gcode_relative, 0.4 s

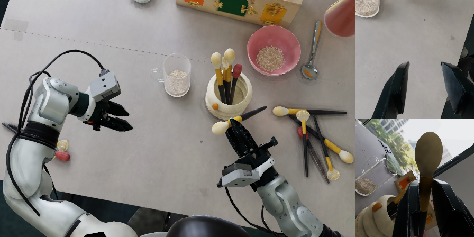R 281 -4 210, 68 73 10, 38 -47 80, 13. L 259 214 120, 7 -75 -66, -74 -48 48, 39. Camera 91 54 908, 24 6 -97, 25 -97 0

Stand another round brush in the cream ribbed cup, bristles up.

T1 G91 G1 X35.3 Y-13.8 Z30.3 A9.4 B11.9 C-3.5 S0.0
T2 G91 G1 X-4.8 Y49.5 Z-12.9 A14.0 B-3.1 C-7.0 S39.1
